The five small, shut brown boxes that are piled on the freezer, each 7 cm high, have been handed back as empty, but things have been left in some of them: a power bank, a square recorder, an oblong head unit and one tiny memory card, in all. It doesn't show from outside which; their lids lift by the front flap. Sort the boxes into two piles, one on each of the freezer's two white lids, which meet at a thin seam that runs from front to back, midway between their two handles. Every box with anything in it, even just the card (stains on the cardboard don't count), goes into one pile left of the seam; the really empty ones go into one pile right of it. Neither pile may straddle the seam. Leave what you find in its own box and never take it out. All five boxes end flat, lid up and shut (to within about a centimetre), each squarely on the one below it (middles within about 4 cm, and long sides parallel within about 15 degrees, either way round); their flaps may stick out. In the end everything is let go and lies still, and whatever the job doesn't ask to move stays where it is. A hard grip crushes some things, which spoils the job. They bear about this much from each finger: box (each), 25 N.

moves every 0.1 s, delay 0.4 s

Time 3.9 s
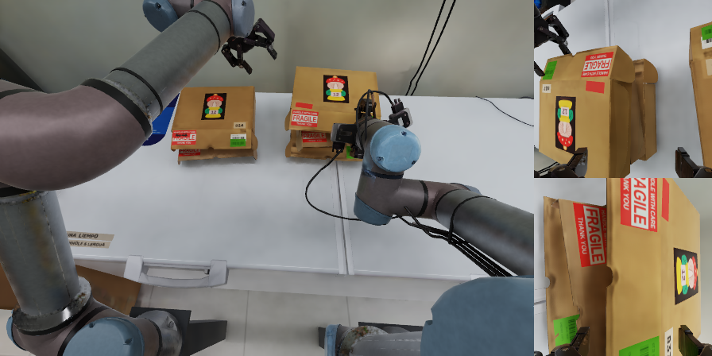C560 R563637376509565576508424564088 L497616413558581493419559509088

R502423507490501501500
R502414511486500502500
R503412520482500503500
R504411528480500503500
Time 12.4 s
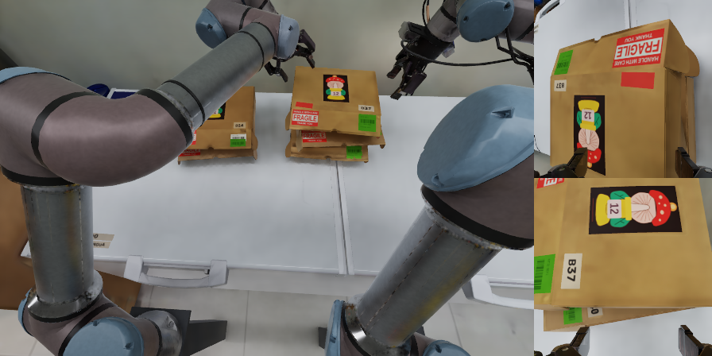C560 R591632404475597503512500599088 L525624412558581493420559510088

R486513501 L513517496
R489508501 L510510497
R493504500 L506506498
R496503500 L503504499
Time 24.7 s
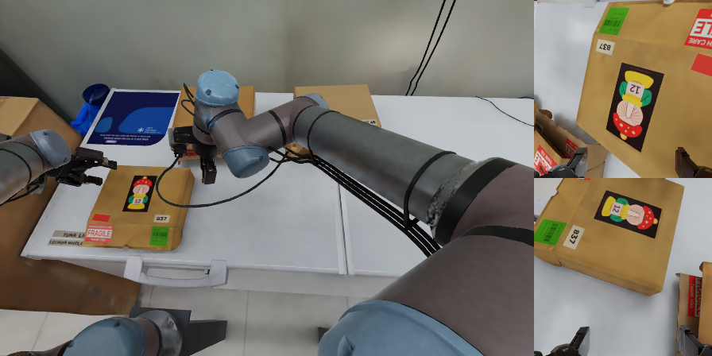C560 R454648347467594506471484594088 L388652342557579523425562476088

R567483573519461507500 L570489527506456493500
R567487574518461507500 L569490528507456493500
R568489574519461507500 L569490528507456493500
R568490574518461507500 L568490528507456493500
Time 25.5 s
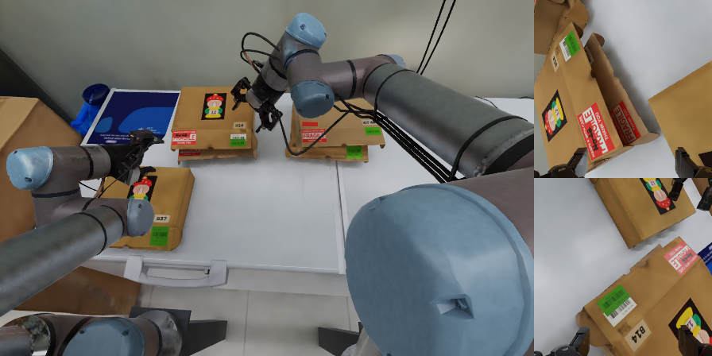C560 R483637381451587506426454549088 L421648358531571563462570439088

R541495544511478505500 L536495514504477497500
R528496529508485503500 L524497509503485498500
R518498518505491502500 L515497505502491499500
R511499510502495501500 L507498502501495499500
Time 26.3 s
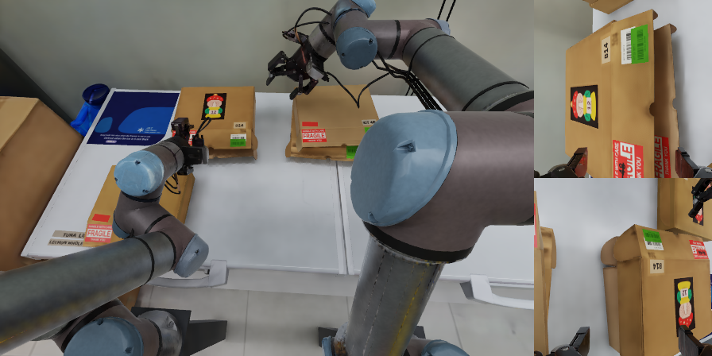C560 R506634407441581500419441501088 L443645367501565576500576435088

hold
hold
hold
hold
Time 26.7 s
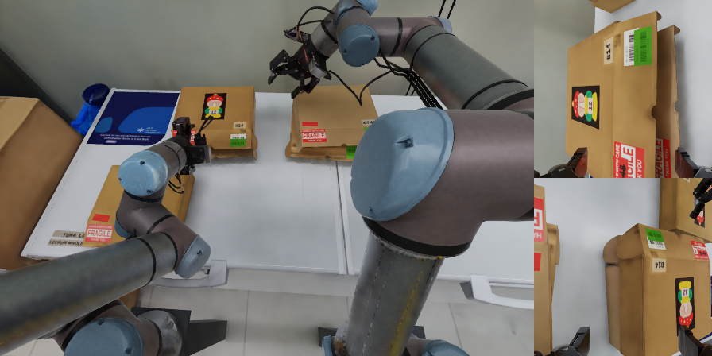C560 R507634408441581499419441499088 L443645367500564577501577436088

hold
L500511505
L500522511
L500531519
L500536526
L500531534
L499525539
L499513536
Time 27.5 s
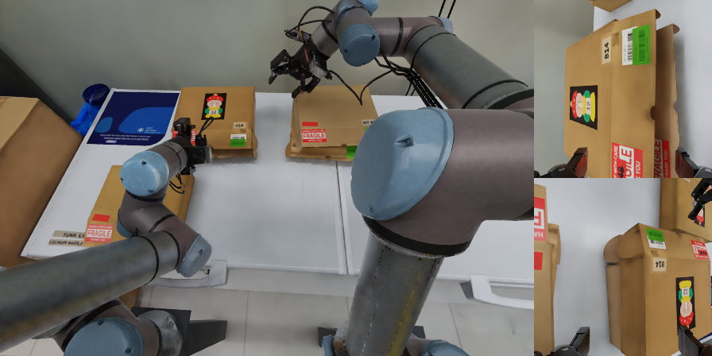C560 R507634408441581499419441500088 L443647368500564576501576436088

L499503531
L500486520
L500472511
L500453506497500501500
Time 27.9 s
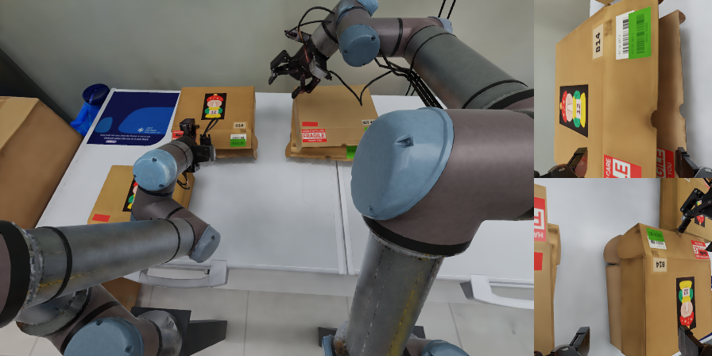C560 R507635408441581499419441500088 L443655376500564576501576436088

L500435504494500500500
L500422508489500500500
L499414512485500500500
L499412521481500500500
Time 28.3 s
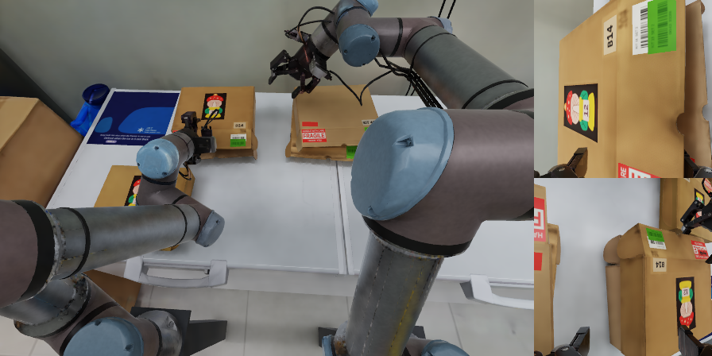C560 R507634408441581499419441500088 L443653382500565576501576435088

L498411529479500500500
L498415539478500500500
L498418546478500500500
L498425555478500500500
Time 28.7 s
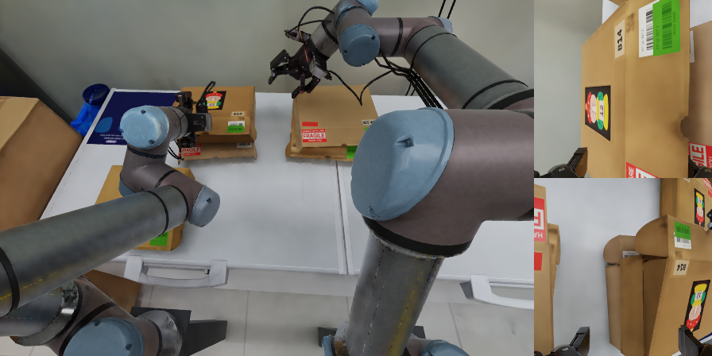C560 R507634408441581499419441500088 L444636384500570571500571430088

L499432561478500500500
L499442562482500500500
L499450560486500500500
L499459557491500500500
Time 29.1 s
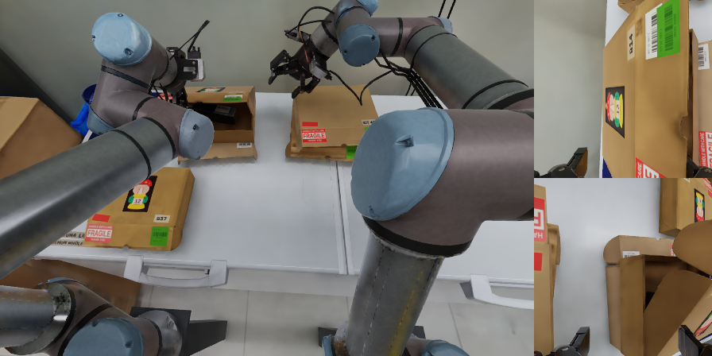C560 R507634408441581499419441500088 L444616393500582557500557418088

L499466554495499500500
L499482529500499500500
L499496505504500500500
L499511477508500500500
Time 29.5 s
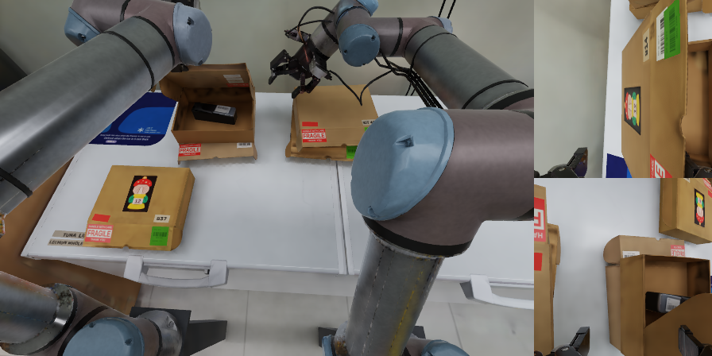C560 R507634408441581499419441500088 L443600408500590544500544410088

L499521458511500500500
L500522453511500500500
L500522454510500500500
L500516466507500500500
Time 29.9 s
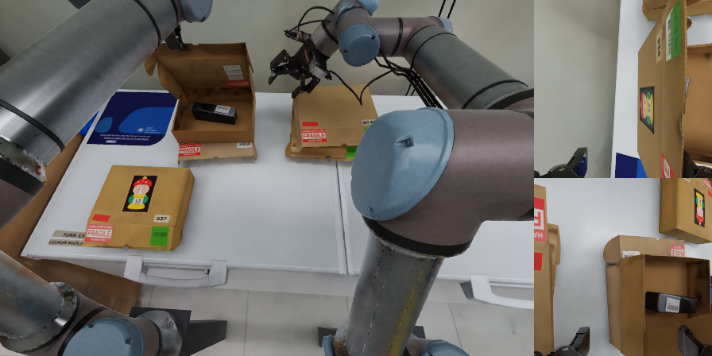C560 R507634408441581499419441500088 L443595416500591542501542409088

L500511478505500500500
L500506488
L501503494
L501502497
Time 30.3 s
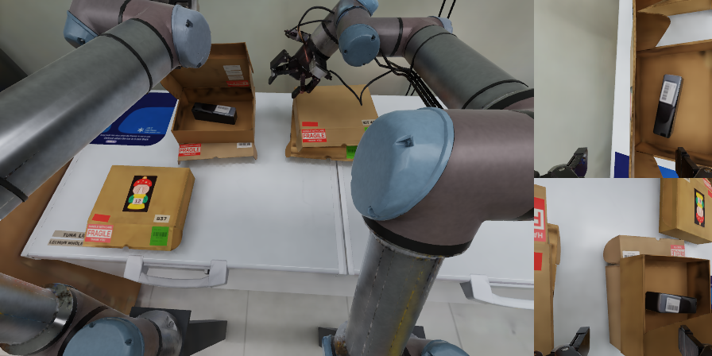C560 R507634408441581499419441500088 L443600407500587550501550413088

L501501498
hold
hold
hold
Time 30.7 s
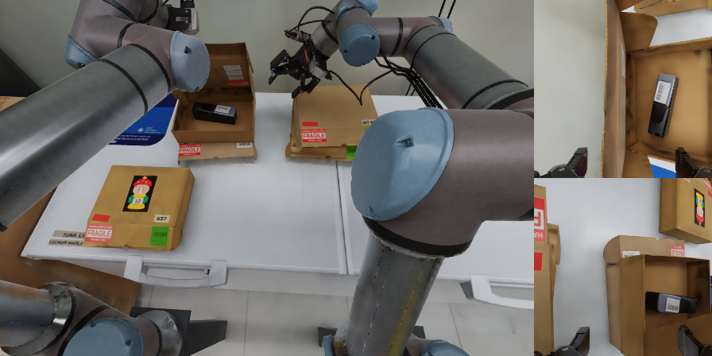C560 R507634408441581499419441500088 L443602403500585553501553415088

hold
hold
L500507490498500500500
L500515478496499500500
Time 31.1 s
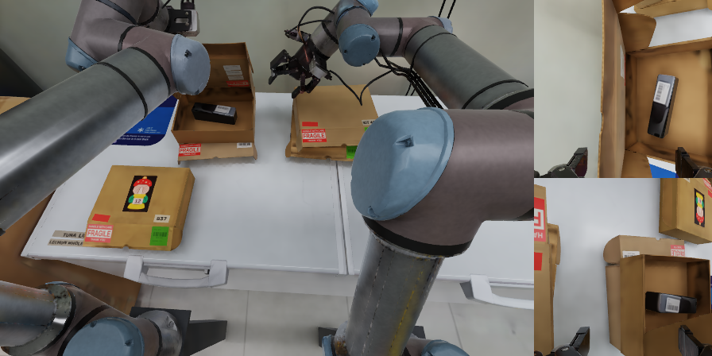C560 R507634408441581499419441500088 L443602402500585553501553415088

L501528461494499500500
L501539447492499500500
L501549439492499500500
L500557435492500500500
L500565437493500500500
L500570441493500500500
L500576448493500500500
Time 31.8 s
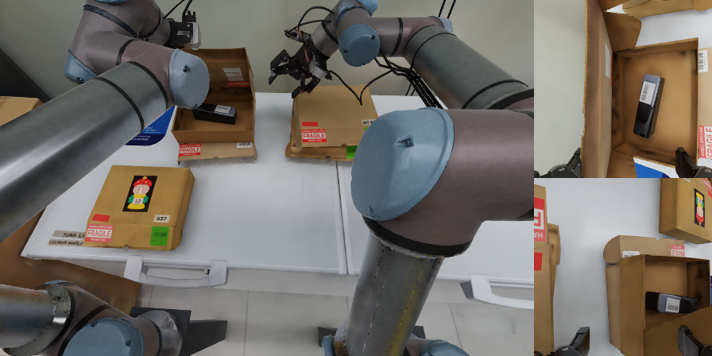C560 R507634408441581499419441500088 L443607394499587550501550413088

L500580454493500500500
L500582463493500500500
L500582471493500500500
L500574480494500500500
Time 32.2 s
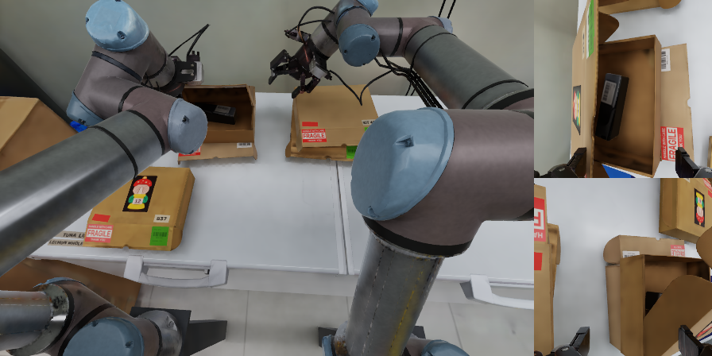C560 R507634408441581499419441500088 L444622379499590544502544410088

L500566486495500500500
L499557492496500500500
L499551495496500500500
L499537497497500500500
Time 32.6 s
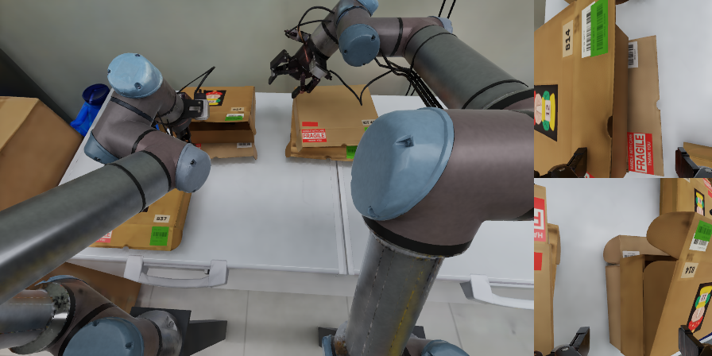C560 R507634408441581499419441500088 L444641370499592539502539408088

L499525499
L499506499
L499490500
L499472500
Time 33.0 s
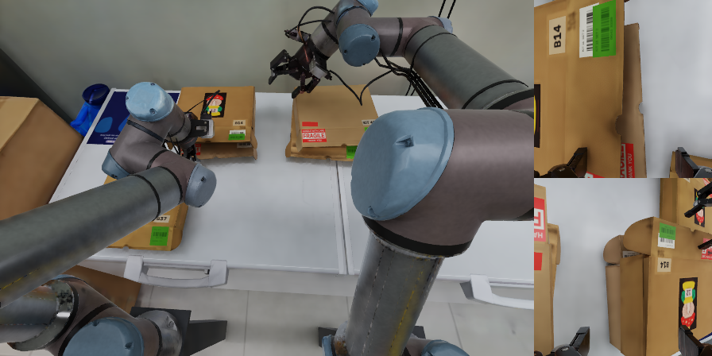C560 R507634408441581499419441500088 L444656368500593536502536407088

L499456501
L495453507498500499500
L490454513497500498500
L481464526494501495500
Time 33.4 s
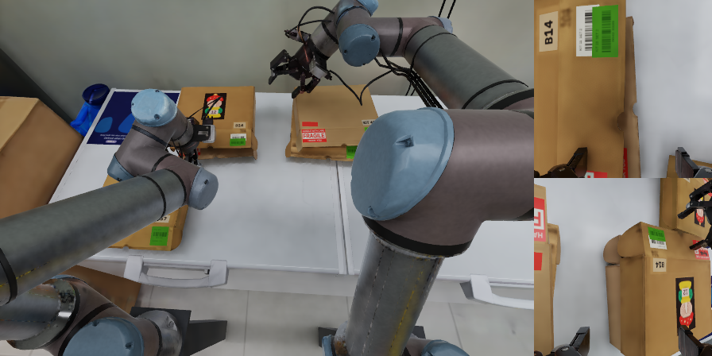C560 R507634408441581499419441500088 L444659367499594534502534406088

L473473537491501493500
R490501501 L461485553487502490500
R480503501 L453495564484502488500
R461506502 L446501573482502487500
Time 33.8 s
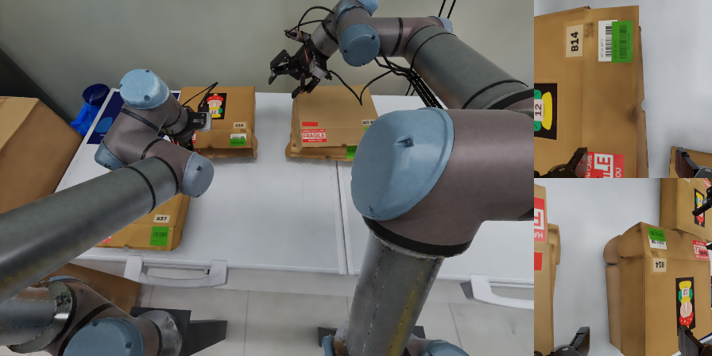C560 R507634408441581499419441500088 L443648368500594533502533406088

R445508503 L441505578481502486500
R436510504 L442507576482502486500
R432511504 L445507572483502486500
R440509503 L454507559486502488500
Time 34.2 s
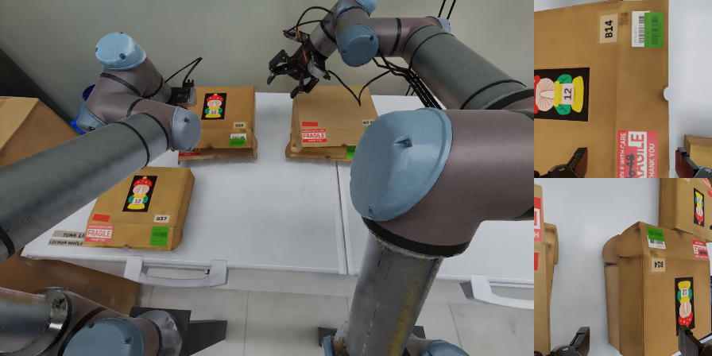C560 R505634408441581499419441500088 L435644380507597524502524403088

R449508503 L462506548488501490500
R465506502 L474505532492501494500
R478504501 L483504520495501496500
R488502501 L490503511497500498500
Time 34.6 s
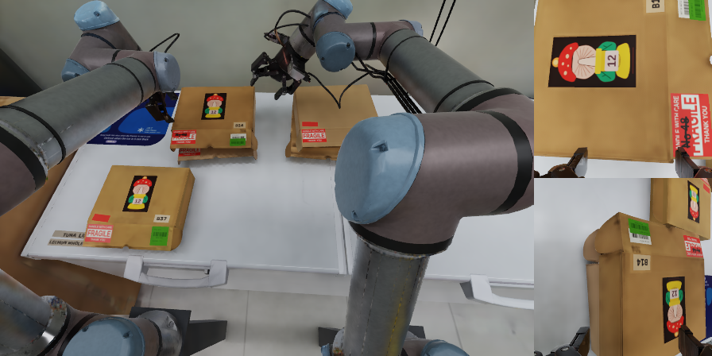C560 R491637408441581499419441500088 L422645398519598509502508400088

R494501500 L495502506
R497501500 L497501503
L498501501
hold
